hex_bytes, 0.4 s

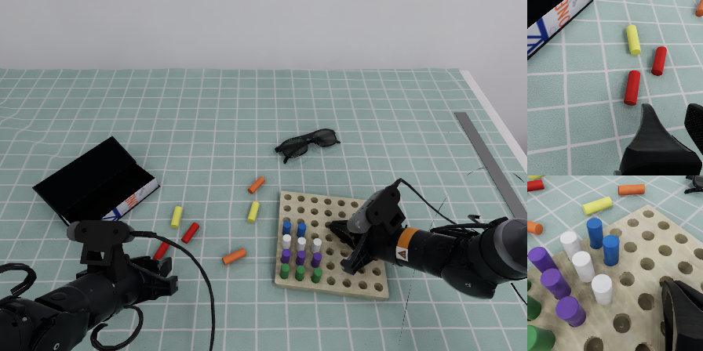R 141 529 309, -61 55 57, 69 1 73, 0. L -159 503 226, 26 70 66, 96 -22 -15, 30. Camera 554, 1 78 63, 100 -2 0

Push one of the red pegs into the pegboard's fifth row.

8057FE807800800800FFF7A675E7D582C87A99CB11
